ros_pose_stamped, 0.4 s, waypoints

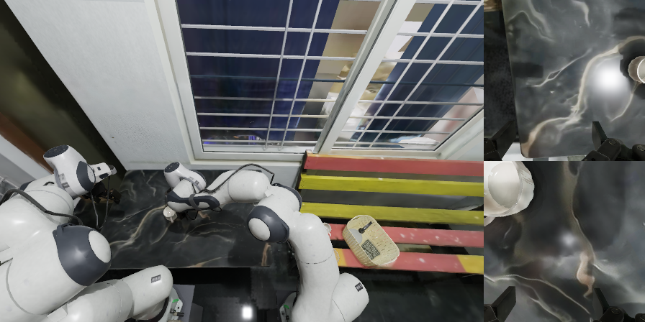R 399 233 81, -11 -13 -99, 83 -56 -2, 88. L 357 588 246, 0 -1 -100, 1 -100 1, 87. Camera -47 -20 1081, 64 0 -77, 4 -100 3
right_pose: {position: {x: 0.3987, y: 0.2334, z: 0.0807}, orientation: {x: 0.880, y: 0.468, z: -0.079, w: 0.029}}
right_gripper: {position: 0.0877}
left_pose: {position: {x: 0.3566, y: 0.5876, z: 0.2457}, orientation: {x: 1.000, y: 0.005, z: 0.000, w: 0.004}}
left_gripper: {position: 0.0874}

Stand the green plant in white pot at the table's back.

right_pose: {position: {x: 0.3863, y: 0.0671, z: 0.0658}, orientation: {x: 0.888, y: 0.426, z: -0.164, w: 0.052}}
right_gripper: {position: 0.0875}
left_pose: {position: {x: 0.3567, y: 0.5876, z: 0.2458}, orientation: {x: 1.000, y: 0.005, z: 0.000, w: 0.003}}
left_gripper: {position: 0.0877}
